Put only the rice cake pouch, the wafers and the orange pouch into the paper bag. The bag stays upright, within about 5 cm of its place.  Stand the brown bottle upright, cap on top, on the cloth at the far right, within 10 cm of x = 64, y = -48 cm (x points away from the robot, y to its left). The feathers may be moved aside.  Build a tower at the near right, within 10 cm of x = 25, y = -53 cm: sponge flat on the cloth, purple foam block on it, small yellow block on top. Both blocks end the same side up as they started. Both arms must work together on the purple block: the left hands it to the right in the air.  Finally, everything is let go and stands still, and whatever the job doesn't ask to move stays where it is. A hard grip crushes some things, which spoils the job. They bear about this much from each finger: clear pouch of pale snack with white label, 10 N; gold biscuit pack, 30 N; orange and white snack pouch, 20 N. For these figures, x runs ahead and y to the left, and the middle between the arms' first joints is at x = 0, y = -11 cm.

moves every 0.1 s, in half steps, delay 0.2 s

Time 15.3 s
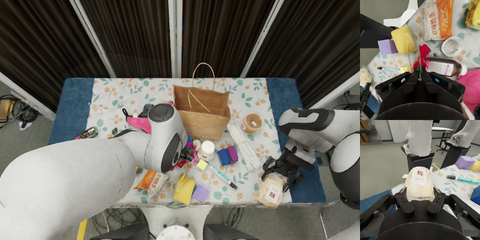C567 R589716270457558431413494550075e584578257 L500703297516598487422521559003e446559236

hold
hold
hold
R499486499 L499482499
R499474499 L497468497
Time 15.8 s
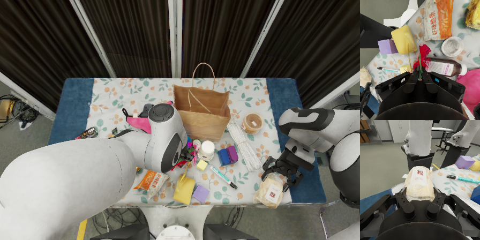C567 R589716270457558431413494550075e584578258 L500703297516598487422521559003e446559235

R499462499 L494452495
R497452497 L493442490
R498454496 L484430488
R498458496 L478424485
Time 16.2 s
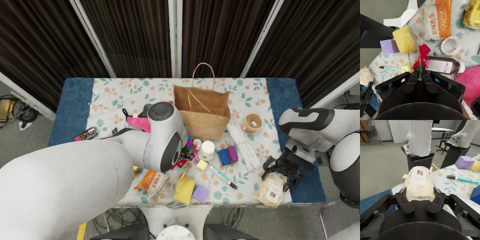C567 R589716270456558431413494550075e584578258 L500700297517598487422521560003e445558233

R497464494 L471414481
R497468494 L467406480
R496470493 L472430483
R496470493 L481456488
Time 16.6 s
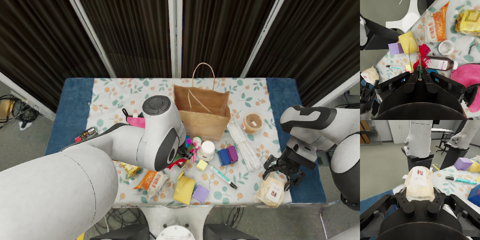C567 R589714271456558431413494550075e583577257 L498689296517598487423521560003e441555224

R496474493 L490484490
R496480493 L494500492
R495490490 L497506494
R495498490 L500504497
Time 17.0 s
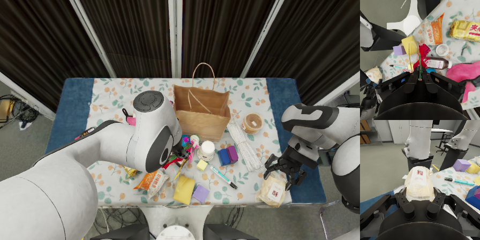C567 R590711271456558431413494550075e583576256 L495681294517598488423521560003e437553217

R496504493
R498506496
R501508501
R502508504 L503500503
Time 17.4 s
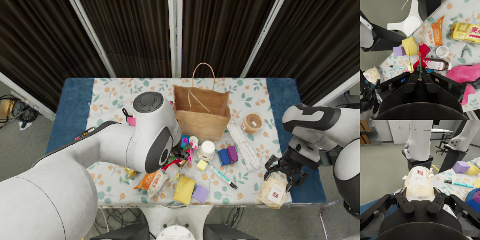C567 R589709269456558431413494550075e582574254 L495682294516598487422521559003e437553216

R503508506 L506500503
R503506506 L506500503
R503506503 L506500503
R501504501 L506500503
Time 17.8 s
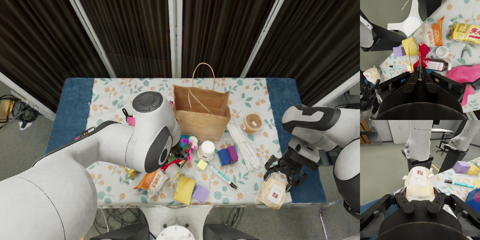C567 R589709269456558431413494550075e582574254 L494682294516598487422521559003e437553217

L504502501
L504502501
L501504501
L501504501
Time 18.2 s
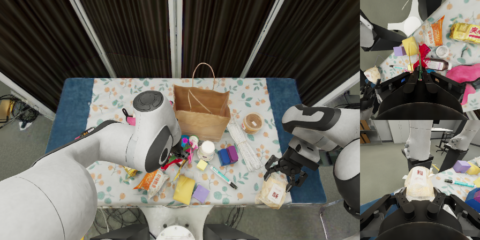C567 R589710270457558431413494550075e582574254 L495681294516598487422521559003e437553217

L501504501
hold
hold
hold
hold
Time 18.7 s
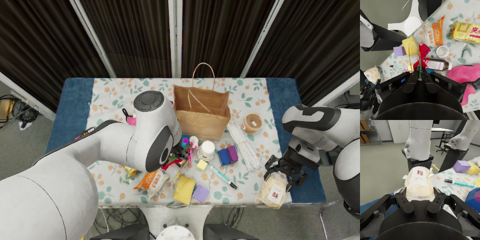C567 R589710270457558431413494550075e582574254 L495682294516598487422521559003e437553217

hold
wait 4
R495466512504492498500 L453494492500480506497
R489432520508482497500 L409490483499460510497
R476398538517464497500 L366488482499442513497
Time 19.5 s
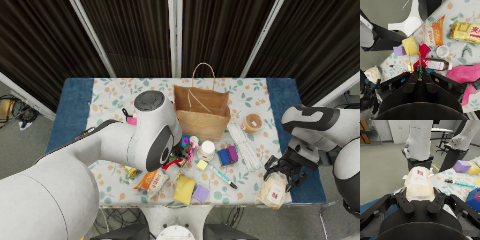C567 R589710269457558431413494550075e581573254 L495682294516598487421521558003e437553217

R465366547524450492500 L341482480501434514497
R455350551531434490500 L330478486502426513497
R452346548534422487500 L330480492503422511497
R452352540536416490500 L336486500503420511497
